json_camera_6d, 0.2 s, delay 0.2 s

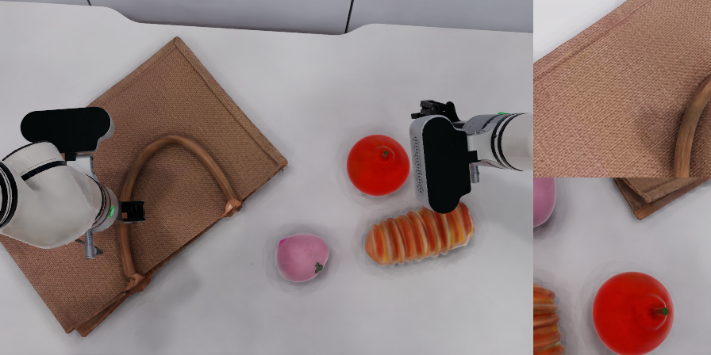R 205 -50 891, -24 -6 97, -13 -99 -10, 55. L -199 54 921, -1 14 99, 100 -9 3, 31. Camera 937, 0 -31 -95
{"right": {"position": [0.205, -0.050, 0.891], "rotation": [-0.962, 0.154, -0.227, -0.135, -0.986, -0.098], "gripper": 0.055}, "left": {"position": [-0.199, 0.054, 0.921], "rotation": [-0.091, -0.987, 0.134, 0.996, -0.088, 0.027], "gripper": 0.031}}

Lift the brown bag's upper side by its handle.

{"right": {"position": [0.205, -0.050, 0.891], "rotation": [-0.962, 0.154, -0.227, -0.134, -0.986, -0.098], "gripper": 0.055}, "left": {"position": [-0.198, 0.059, 0.932], "rotation": [-0.093, -0.986, 0.135, 0.996, -0.090, 0.024], "gripper": 0.030}}
